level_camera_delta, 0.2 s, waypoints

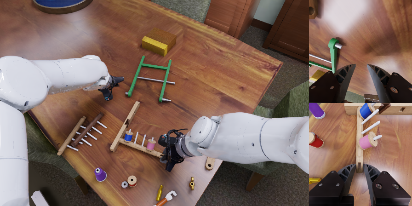R 32 784 320, -43 89 16, 36 1 93, 16. L -199 753 642, 1 85 53, -97 14 -20, 28. Camera 804, 0 81 59, 100 0 0

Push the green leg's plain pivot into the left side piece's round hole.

R500500500500500500484 L557500508497531510500
